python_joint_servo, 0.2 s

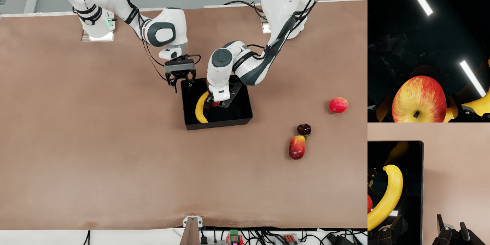R joints 18 34 40 -118 -91 137 117, 417 -19 89, 60 8 -80, 14 -99 0, 58. L joints -30 30 -12 -117 11 147 -108, 439 132 37, -1 0 -100, 85 -52 -1, 90. Camera 889 57 1028, -31 -6 -95, -5 100 -5
right.servo_j([0.306, 0.585, 0.701, -2.054, -1.591, 2.388, 2.037])
right.gripper.move(0.058)
left.servo_j([-0.526, 0.525, -0.206, -2.050, 0.197, 2.557, -1.886])
left.gripper.move(0.090)

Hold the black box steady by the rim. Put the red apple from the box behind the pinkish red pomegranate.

right.servo_j([0.305, 0.580, 0.701, -2.059, -1.592, 2.389, 2.039])
right.gripper.move(0.055)
left.servo_j([-0.530, 0.532, -0.201, -2.045, 0.200, 2.564, -1.894])
